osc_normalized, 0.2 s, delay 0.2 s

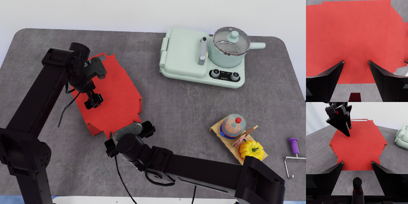R 291 74 116, 75 40 -53, 47 -88 -1, 86. L 414 184 136, 11 -20 -97, -89 -46 0, 70. Camera 0 2 850, 48 -4 -88, -2 -100 3

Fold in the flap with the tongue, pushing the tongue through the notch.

[0.004, 0.002, -0.026, 0.006, -0.016, 0.005, -0.96, 0.000, 0.000, 0.000, 0.000, 0.007, -0.007, -0.60]
